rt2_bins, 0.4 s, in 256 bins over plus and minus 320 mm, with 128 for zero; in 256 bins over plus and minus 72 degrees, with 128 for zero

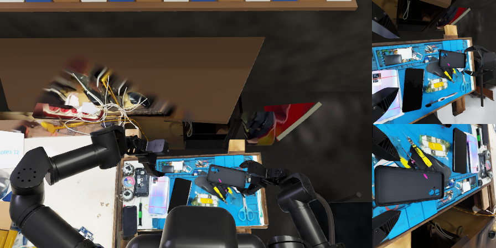R 349 -212 22, 14 65 -74, 98 -22 0, 94. L 386 93 132, -9 -56 -82, -99 16 0, 94. Camera 51 28 1289, 41 -1 -91, -1 -100 1

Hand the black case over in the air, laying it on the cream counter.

0 128 128 125 128 128 128 103 128 128 128 128 128 128 0
